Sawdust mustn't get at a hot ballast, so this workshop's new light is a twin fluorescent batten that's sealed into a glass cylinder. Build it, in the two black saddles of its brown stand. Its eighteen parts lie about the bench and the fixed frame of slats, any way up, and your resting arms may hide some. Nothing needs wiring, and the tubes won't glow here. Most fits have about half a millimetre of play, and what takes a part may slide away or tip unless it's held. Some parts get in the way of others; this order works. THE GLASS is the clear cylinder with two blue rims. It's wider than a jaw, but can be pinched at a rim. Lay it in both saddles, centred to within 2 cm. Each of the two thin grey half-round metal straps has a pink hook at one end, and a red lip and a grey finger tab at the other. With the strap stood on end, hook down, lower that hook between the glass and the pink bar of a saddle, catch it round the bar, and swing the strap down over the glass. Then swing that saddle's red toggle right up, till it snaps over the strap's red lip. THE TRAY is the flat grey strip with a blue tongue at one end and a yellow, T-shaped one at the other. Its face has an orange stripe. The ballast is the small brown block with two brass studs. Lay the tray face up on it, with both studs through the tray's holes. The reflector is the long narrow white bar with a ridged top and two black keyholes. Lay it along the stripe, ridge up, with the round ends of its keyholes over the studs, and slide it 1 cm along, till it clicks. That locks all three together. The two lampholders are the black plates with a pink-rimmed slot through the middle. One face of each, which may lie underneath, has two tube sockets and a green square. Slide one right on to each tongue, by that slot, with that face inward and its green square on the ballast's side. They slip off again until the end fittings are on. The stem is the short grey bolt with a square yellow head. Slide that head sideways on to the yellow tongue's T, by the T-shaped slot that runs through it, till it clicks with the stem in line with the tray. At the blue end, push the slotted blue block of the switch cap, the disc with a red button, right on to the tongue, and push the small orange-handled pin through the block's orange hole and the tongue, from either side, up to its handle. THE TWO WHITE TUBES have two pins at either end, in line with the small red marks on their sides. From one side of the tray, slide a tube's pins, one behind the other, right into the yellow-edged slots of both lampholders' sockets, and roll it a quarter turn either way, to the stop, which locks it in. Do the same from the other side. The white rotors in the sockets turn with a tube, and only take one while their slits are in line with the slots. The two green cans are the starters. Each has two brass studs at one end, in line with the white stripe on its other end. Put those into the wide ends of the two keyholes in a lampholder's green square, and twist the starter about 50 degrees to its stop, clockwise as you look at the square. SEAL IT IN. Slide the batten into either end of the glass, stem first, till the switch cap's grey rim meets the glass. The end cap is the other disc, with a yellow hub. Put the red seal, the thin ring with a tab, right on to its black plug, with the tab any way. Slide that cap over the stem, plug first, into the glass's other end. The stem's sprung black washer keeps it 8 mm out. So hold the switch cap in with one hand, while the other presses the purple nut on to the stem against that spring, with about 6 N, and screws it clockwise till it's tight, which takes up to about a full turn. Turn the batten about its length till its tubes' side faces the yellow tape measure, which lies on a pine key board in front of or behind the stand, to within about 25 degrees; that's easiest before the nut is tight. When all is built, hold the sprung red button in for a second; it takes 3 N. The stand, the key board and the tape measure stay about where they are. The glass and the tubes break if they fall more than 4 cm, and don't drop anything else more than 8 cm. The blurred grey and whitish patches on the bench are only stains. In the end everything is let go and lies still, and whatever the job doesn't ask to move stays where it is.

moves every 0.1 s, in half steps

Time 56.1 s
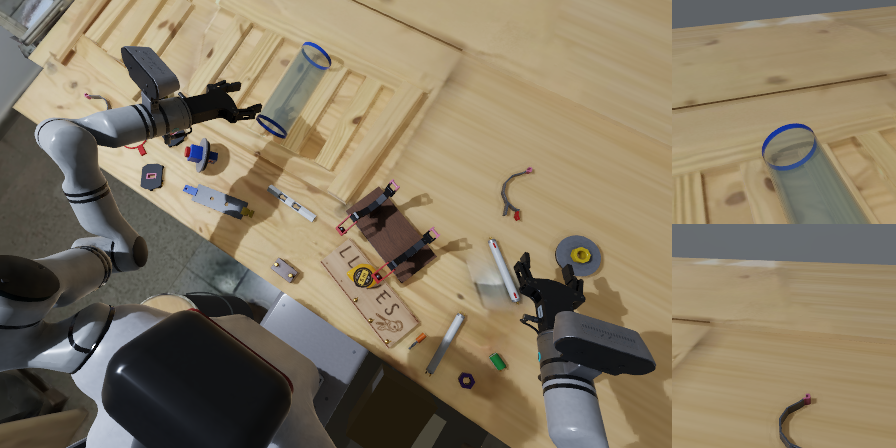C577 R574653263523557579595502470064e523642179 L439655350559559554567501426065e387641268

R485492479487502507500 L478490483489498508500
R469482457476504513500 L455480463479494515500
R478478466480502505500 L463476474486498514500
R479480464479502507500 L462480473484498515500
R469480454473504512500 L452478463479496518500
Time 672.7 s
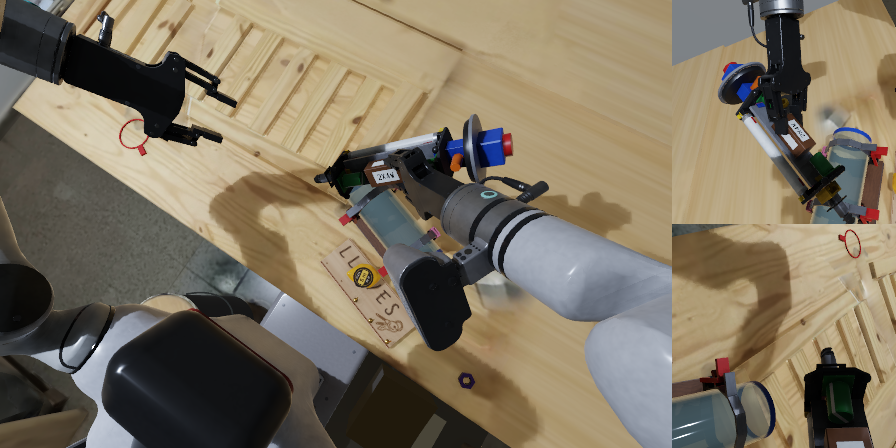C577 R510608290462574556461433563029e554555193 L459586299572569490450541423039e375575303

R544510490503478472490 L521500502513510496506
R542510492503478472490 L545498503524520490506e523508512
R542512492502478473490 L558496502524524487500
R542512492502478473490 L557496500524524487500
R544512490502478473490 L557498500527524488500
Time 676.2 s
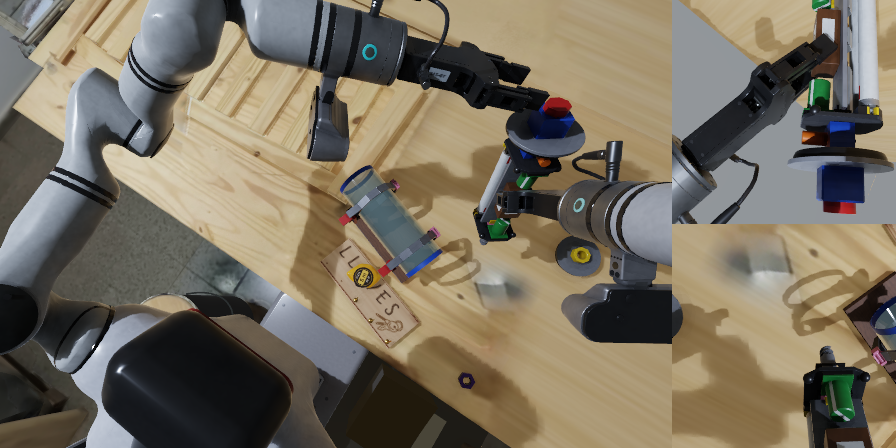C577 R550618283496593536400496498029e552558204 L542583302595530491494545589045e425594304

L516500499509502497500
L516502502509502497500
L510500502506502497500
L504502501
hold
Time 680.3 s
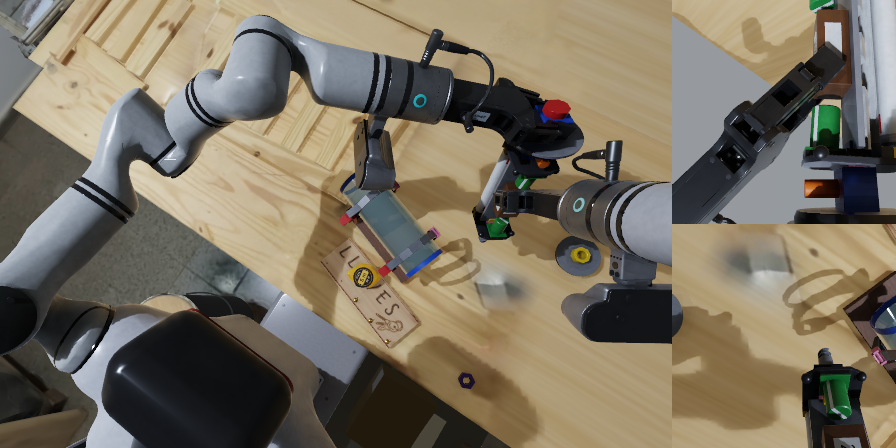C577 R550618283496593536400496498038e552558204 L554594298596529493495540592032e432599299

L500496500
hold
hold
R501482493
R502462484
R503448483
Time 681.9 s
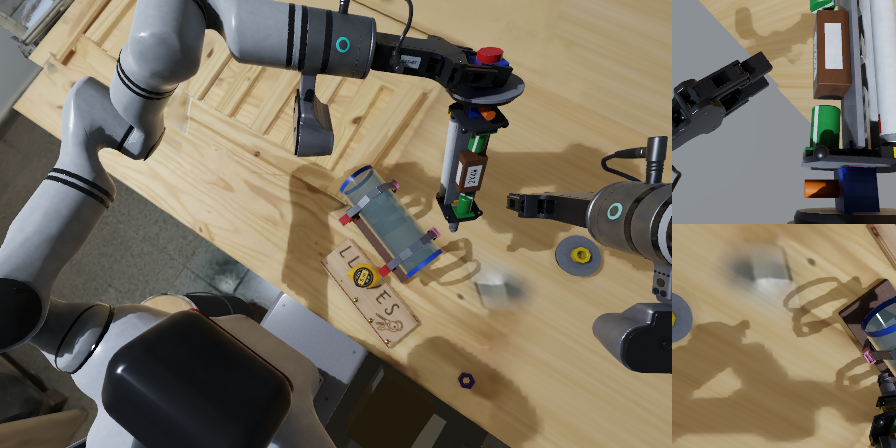C577 R550609279496593536400496498038e551554203 L535586311596529499484555582032e418599305

L449506533487492501490
L439506546484490501490
L460508528490494501490
L462512527490492501490
L449516531487492501490
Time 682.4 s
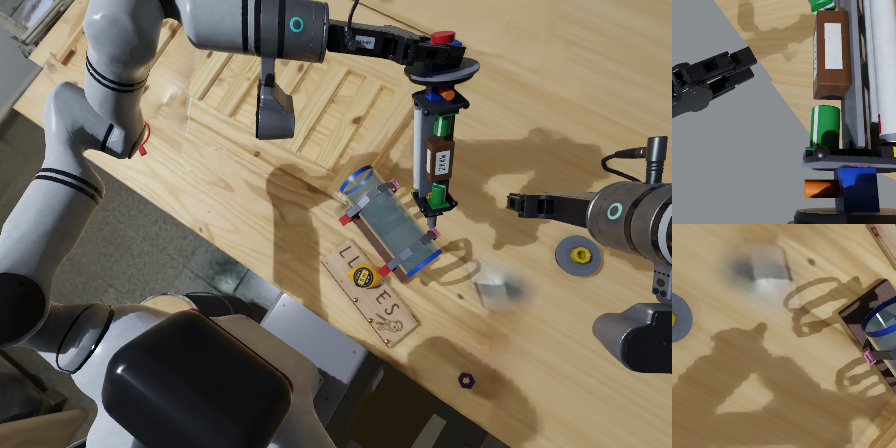C577 R550609279496593536400496498038e551554203 L523587318596529502479564574032e409601306

L439520543487490501490
L462514527490494501490
L463518525490494501490
L450522532487492501490
L440530542486488503490
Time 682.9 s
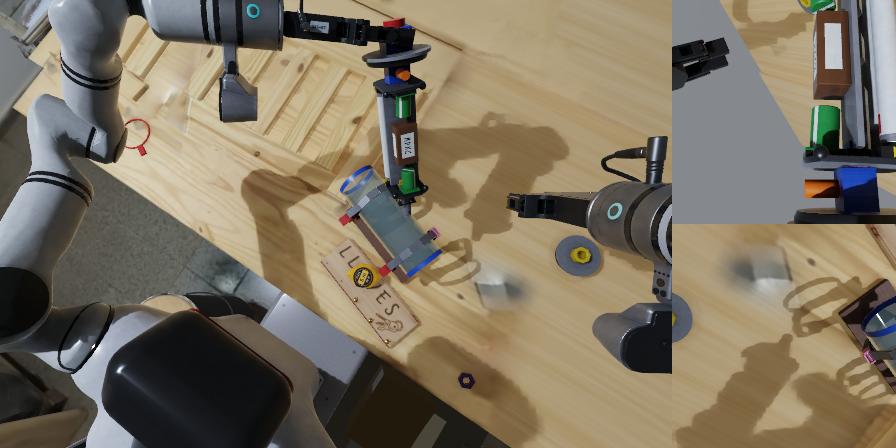C577 R550609279496593536400496498038e551554203 L510591327595530507473571566032e399605305

L462520524490492501490
L463522522492494500490e482522490
L453528529487494498490e476526487
L445538538483490500490
L463526522487494501490
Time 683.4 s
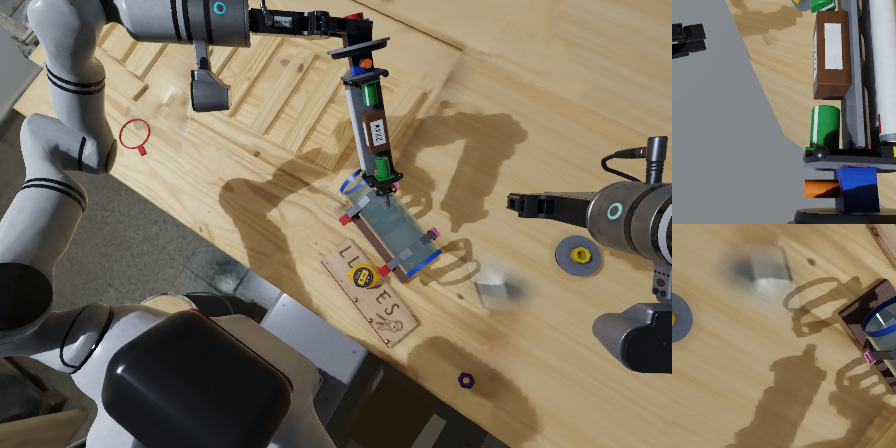C577 R550609279496593536400496498038e551554203 L499597335595530510470577557032e392610303

L464526521490494501490
L455530528489492500490
L445540538486490500490
L464526521489494500490
L466528520489494500490
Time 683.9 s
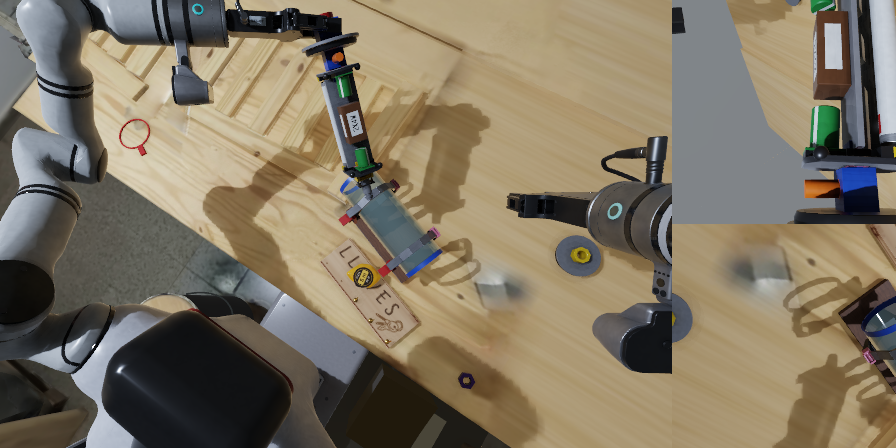C577 R550609279496593536400496498038e551554203 L488603341594530514467581548032e386613300

L456534526487494498490
L446544536484490498490
L467528518489494500490
R479508518503504506500 L469528517489496500490
R456518538506510511500 L457536525487494498490
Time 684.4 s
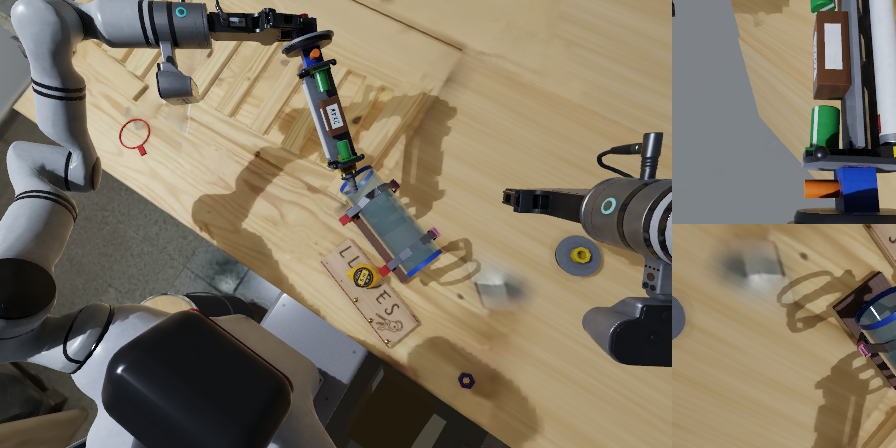C577 R548610282494593537400493502038e551554203 L478610348594531517465585539032e382616297

R443524545506508511500 L446546533484490498490
R464516527504504507500 L469528517487494498490
R464516527503504509500 L470530515487494498490
R454520536503508511500 L460538522486492497490
R442524543506506511500 L450552529484490498490
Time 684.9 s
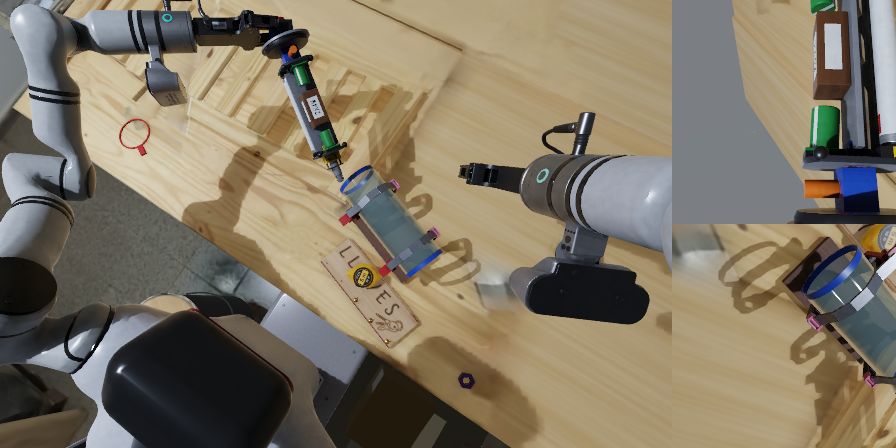C577 R538614290489591541402484509038e551557207 L468618355593531521464589528032e378618294

R463516528504504507500e501522518 L472532514489494497490
R467516527503504509500e501524521 L473532512489494497490
R456524535503508511500 L466544520484492496490
R443526542504508513500 L457558525482490496490
R463516528503504506500 L474534511489494497490
